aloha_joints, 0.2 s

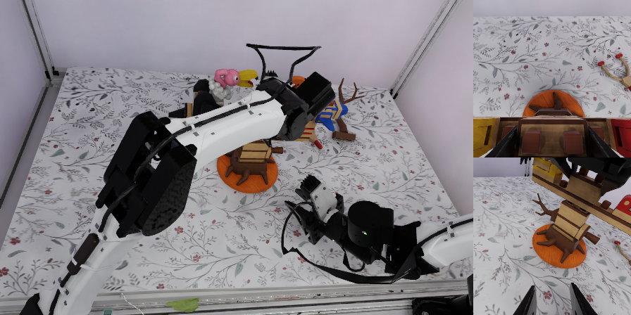R joints 70 98 32 42 31 -2, 239 -52 105, 78 53 -34, 61 -75 25, 35. L joints -53 131 122 -53 -35 -44, 403 16 172, 70 1 -71, 0 -100 -1, 63. Camera -122 206 699, 62 -18 -77, -10 -98 15
[-0.933, 2.294, 2.137, -0.917, -0.610, -0.773, 0.67, 1.217, 1.716, 0.564, 0.733, 0.535, -0.041, 0.37]

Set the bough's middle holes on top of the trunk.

[-0.933, 2.286, 2.116, -0.897, -0.611, -0.776, 0.53, 1.217, 1.716, 0.564, 0.733, 0.535, -0.041, 0.37]
